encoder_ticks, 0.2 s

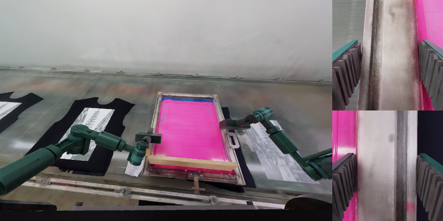R joints -87 52 90 -104 31 82 30, 518 -442 107, 39 0 -92, -9 -100 -4, 45. L joints 32 86 15 -83 -20 82 -108, 468 96 112, 62 -4 -78, -8 -100 -2, 45. Torso joints 30. Base. Camera 60 -3 833, 66 0 -75, -1 -100 0
1060,2638,3069,868,2401,2981,2384,45,2415,3025,2214,1100,1824,2978,817,45,30,0,0,2048

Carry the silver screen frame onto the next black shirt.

1060,2638,3069,868,2401,2981,2384,0,2415,3025,2214,1100,1824,2978,817,0,30,1,10,2057
